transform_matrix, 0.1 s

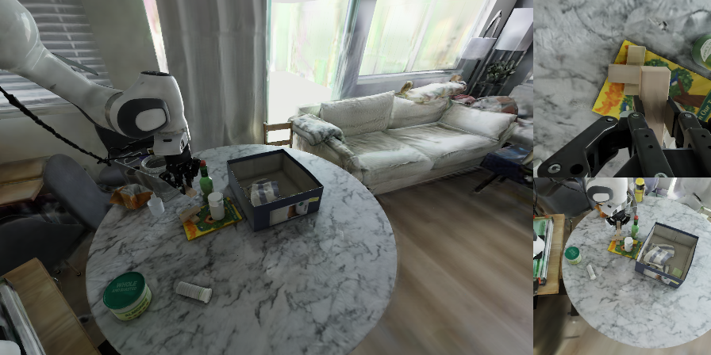R 530 9 140, 0 1 -100, 100 -1 0, 24. Camera 229 -515 583, 67 46 -59, 58 -82 2
matrix: 0.009 1.000 -0.001 0.530 1.000 -0.009 0.010 0.009 0.010 -0.001 -1.000 0.140; gripper: 0.024

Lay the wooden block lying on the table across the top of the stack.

matrix: 0.034 0.999 0.004 0.522 0.999 -0.034 0.003 0.013 0.003 0.004 -1.000 0.078; gripper: 0.000
